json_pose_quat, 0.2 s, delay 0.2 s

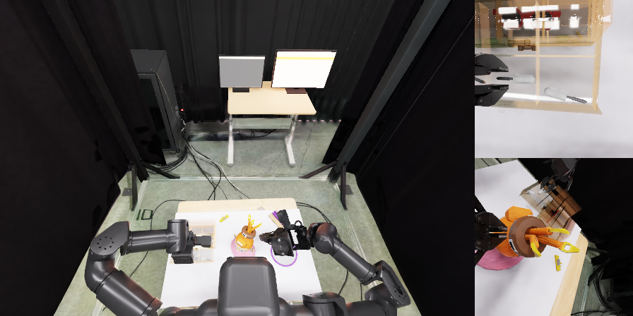R 358 -119 206, 27 75 -61, 68 -59 -43, 0. L 322 259 84, -6 0 -100, -100 -1 6, 16. Camera -42 38 1211, 68 -4 -73, -3 -100 2
{"right": {"position": [0.358, -0.119, 0.206], "rotation": [0.347, -0.848, -0.290, -0.276], "gripper": 0.000}, "left": {"position": [0.322, 0.259, 0.084], "rotation": [0.020, 0.711, -0.702, -0.020], "gripper": 0.016}}

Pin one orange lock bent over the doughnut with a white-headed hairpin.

{"left": {"position": [0.321, 0.259, 0.089], "gripper": 0.021}}
